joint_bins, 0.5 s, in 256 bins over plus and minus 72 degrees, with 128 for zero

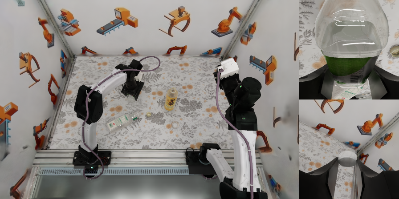R joints -2 44 64 -20 -9 -28, 291 -312 404, 99 11 -2, 10 -87 49, 32. L joints -31 115 97 -60 -1 -7, 345 100 83, 17 -10 -98, -37 -93 3, 55. Camera -167 5 945, 50 -1 -87, 0 -100 1

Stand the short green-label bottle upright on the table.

151 149 138 111 112 72 75 134 115 102 176 154 182 139
